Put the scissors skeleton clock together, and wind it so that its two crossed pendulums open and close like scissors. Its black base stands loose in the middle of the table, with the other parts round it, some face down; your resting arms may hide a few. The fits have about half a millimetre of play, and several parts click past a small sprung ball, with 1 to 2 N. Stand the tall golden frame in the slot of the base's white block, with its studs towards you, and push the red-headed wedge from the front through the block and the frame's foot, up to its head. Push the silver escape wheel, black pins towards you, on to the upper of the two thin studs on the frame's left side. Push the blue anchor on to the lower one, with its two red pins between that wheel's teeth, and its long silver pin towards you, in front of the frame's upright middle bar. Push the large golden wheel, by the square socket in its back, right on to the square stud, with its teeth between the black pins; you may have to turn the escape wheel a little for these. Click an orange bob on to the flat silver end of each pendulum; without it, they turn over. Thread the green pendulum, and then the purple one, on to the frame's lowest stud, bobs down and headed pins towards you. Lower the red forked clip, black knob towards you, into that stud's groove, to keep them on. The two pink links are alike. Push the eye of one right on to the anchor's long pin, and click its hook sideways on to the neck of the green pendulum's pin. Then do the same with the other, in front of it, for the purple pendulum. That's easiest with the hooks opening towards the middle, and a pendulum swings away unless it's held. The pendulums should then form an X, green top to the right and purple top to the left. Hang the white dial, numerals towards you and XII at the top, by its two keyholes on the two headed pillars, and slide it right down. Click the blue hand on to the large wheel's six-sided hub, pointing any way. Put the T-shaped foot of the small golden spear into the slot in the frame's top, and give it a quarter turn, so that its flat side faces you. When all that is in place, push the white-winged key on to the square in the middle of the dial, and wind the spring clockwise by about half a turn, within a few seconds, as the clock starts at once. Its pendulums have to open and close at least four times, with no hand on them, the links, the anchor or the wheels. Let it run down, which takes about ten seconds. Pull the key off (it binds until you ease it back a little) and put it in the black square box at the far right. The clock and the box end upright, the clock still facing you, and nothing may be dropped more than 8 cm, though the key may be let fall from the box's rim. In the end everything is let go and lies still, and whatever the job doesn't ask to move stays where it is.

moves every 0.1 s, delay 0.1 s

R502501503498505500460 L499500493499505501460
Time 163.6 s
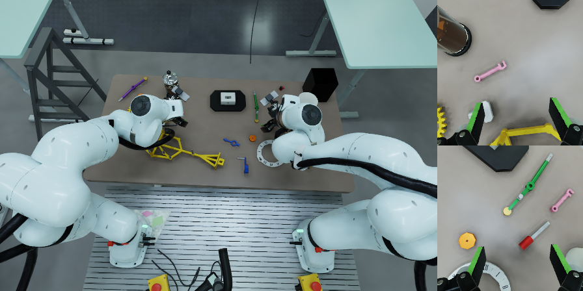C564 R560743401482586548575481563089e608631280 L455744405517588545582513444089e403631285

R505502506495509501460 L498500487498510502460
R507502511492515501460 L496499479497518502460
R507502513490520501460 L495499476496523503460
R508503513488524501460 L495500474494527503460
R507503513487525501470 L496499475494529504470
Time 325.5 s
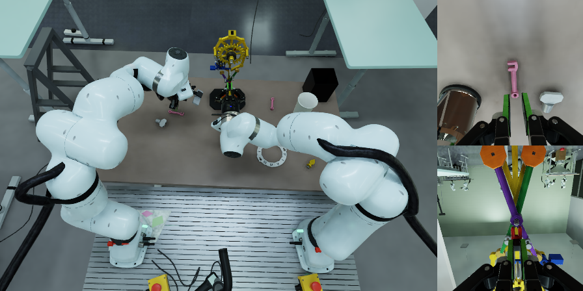C564 R514716431500508600400501500011e585638305 L450751423483598503481500402020e417639320

R499507503
R499507501
R500509501
R500511501
R500512501
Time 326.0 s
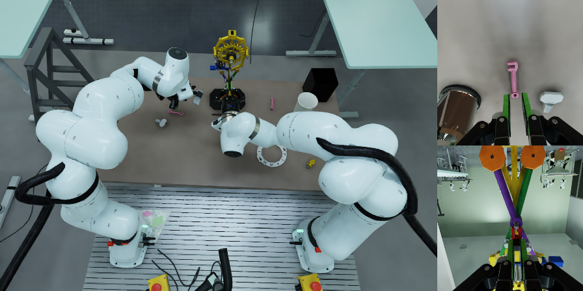C564 R514717431499508600400501499011e585638306 L450751423483598503481500402020e417639320

R500500500500500500490
hold
hold
hold
hold
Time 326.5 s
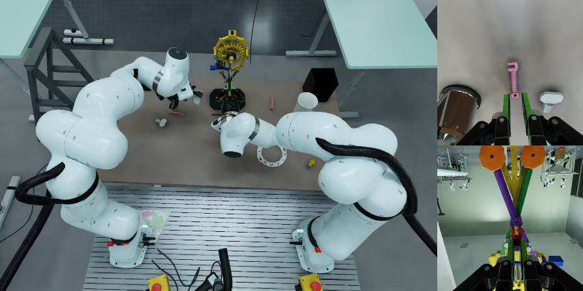C564 R514717431499507600400501499011e585638306 L450751423483598503481500402020e417639320

R500499501
R500497501499500500490
R500497499
R500498496
R500500496
R500500497
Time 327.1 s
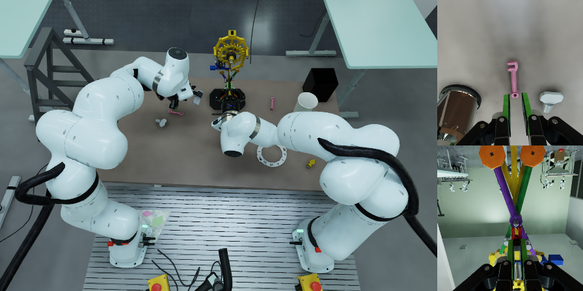C564 R514716431499509600400501499011e586638305 L450751423483598503481500402020e417639320

hold
hold
hold
R500500502503500500490
R500501504506500501490
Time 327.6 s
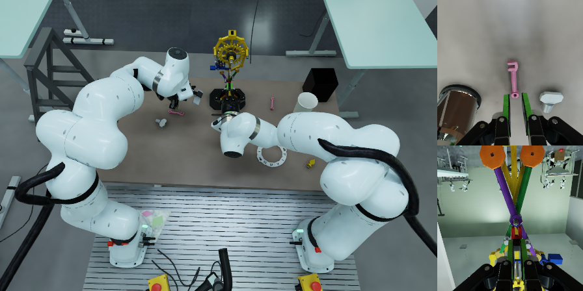C564 R514716431499507600400502499011e585638305 L450751423483598503481500402020e417639320

R499502504507500501490
R498503503505500501490
R498500502503500501490
R499500502
R499501502
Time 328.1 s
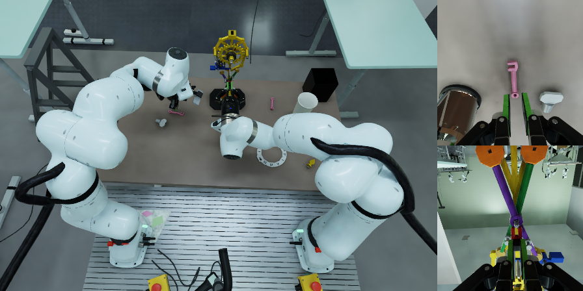C564 R514716432500500600400500500011e583639307 L450751423483598503481500402020e417639320

R499500502
R499500502
R499500502
hold
hold
hold
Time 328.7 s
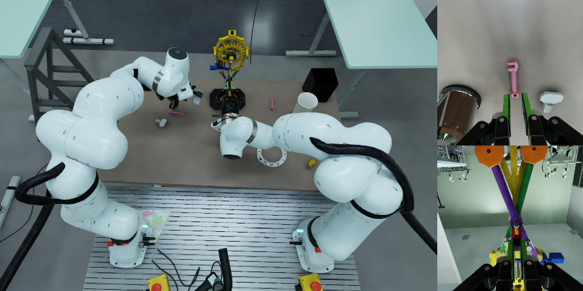C564 R514716432500500600400500500011e583639307 L450751423483598503481500402020e417639320

hold
R500501500
R500502500
R500503500
R500503500
R500504500
R500504500
R500504500
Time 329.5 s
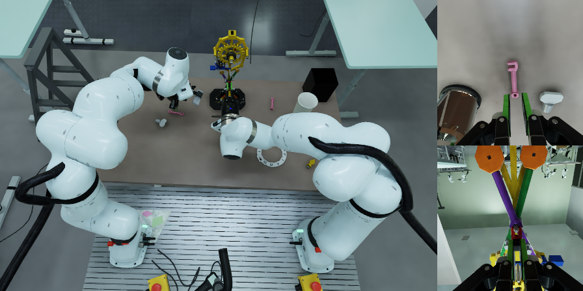C564 R514718432500500600400500500011e582640308 L450751423483598503481500402020e417639320

R500504500
R500504500
R500504500
R499503499
R499503499
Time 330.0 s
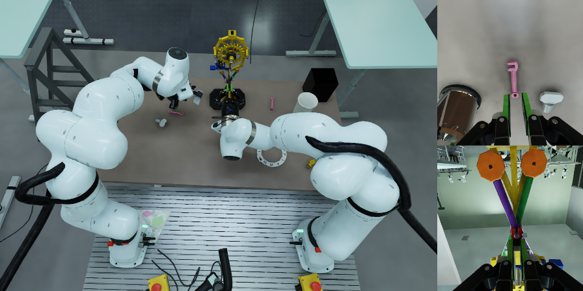C564 R514720432500500600400500500011e581641309 L450751423483598503481500402020e417639320

R500502500
R500502500
R500502500
R500502500
R500502500
R500502500
R500502500
R500502500
R500501500500500500514
R500500500500500500508
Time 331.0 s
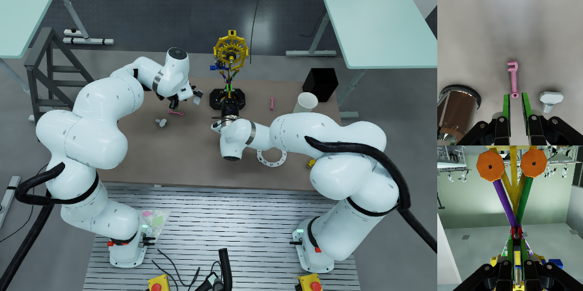C564 R514720432500499600400500500011e581641309 L450751423483598503481500402020e417639320

R500500493500500500508
R500497487
R502496478
R505496475
R513493483501503501500
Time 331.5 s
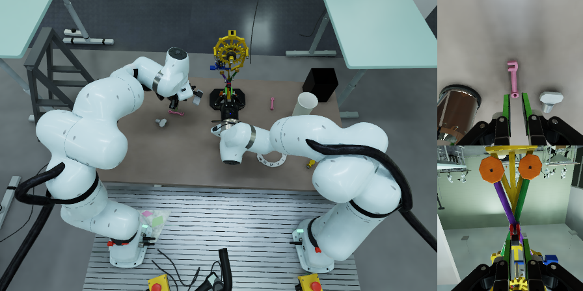C564 R514721426499500600400500499019e583639307 L450751423483598503481500402020e417639320

R520490493501505503500
R531486506501508505500
R538484513501510507500
R550480521500515511500
R555479524499518514500
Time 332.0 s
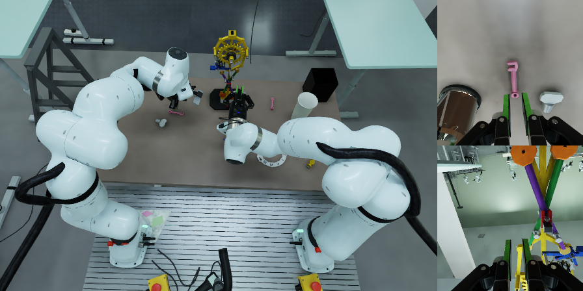C564 R531715429515500599402488515019e587637304 L450751423483598503481500402020e417639320

R559479525499522517500
R559482524499523519500
R556488518499524519500
R552491514499524520500
R546498507499525520500
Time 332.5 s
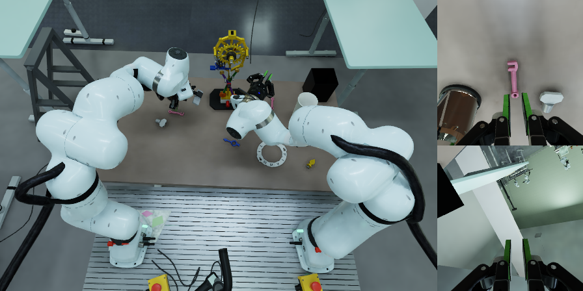C564 R562708440552512584426458552019e591636305 L450751423483598503481500402020e417639320

R541501505499525521500
R538505501499524521500
R539507499499523521500
R536509496500524521500
R530511496500524521500
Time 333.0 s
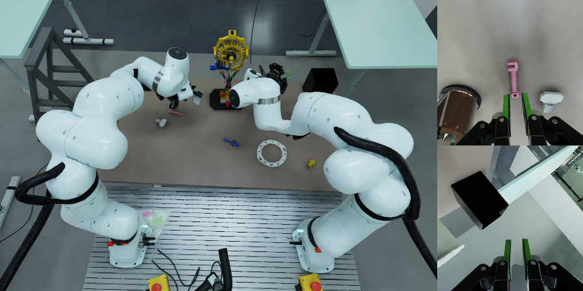C564 R583711440574538556476437574019e592638310 L450751423483598503481500402020e417639320

R522511495500524521500
R520512494500524522500
R517513491501523521500
R515516490501523521500
R511519488501523521500
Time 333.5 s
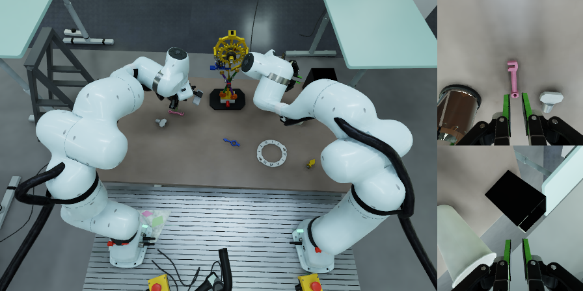C564 R593719436571566526534436569019e593640315 L450751423483598503481500402020e417639320

R508520489500524522500
R500521490501523522500
R494522491501523522500
R486522493502523521500
R482521495502524521500
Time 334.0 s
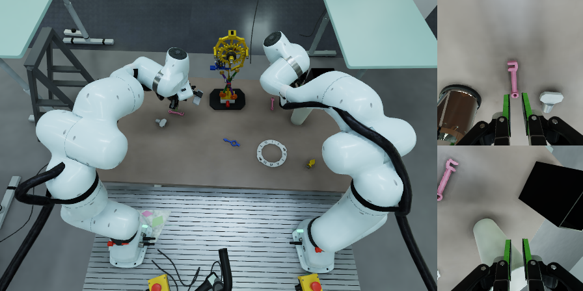C564 R593730432546589503581457541019e595641320 L450751423483598503481500402020e417639320

R473523500502523521500
R468526503501523522500
R465526508501522520500
R464524511501521518500
R469519510502517514500
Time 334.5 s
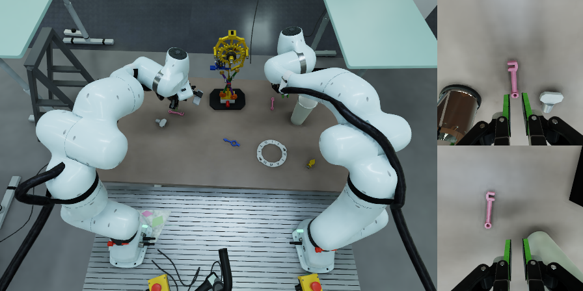C564 R578743436511599495599489499019e596645326 L450751423483598503481500402020e417639320

R474517507501513512500
R486517502500507507500
R493519500500502503500
R497511498
R497502498
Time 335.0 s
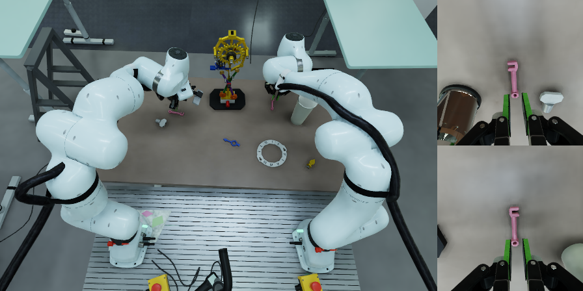C564 R571753438500600496599500487019e596648330 L450751423483598503481500402020e417639320

R499496498
R499497497
R499498497
R498498497
R499498498
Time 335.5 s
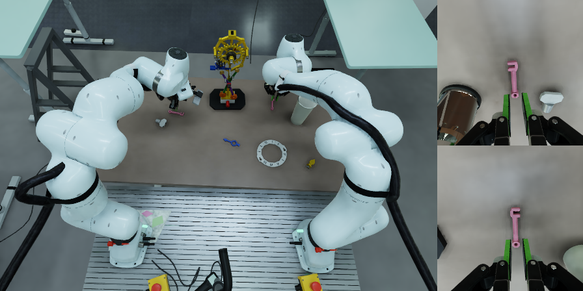C564 R571752438500600496599500487019e595648330 L450751423483598503481500402020e417639320

hold
hold
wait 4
R499512500 L498511500
R499524499 L496523501
R499529500 L495528501
